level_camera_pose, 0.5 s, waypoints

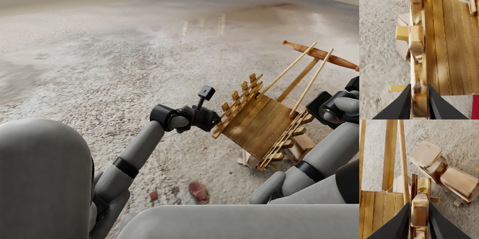R 456 401 437, 28 59 76, 73 38 -56, 21. L 139 475 457, 78 48 40, 58 -31 -75, 18. Base. Camera 770, 0 72 69, 100 0 0
R614600359528559576573538444021 L535619364578548540558469425018 B500500500

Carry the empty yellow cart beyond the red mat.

R614601359527559576574538444000 L535619364578548540558469425000 B503495527
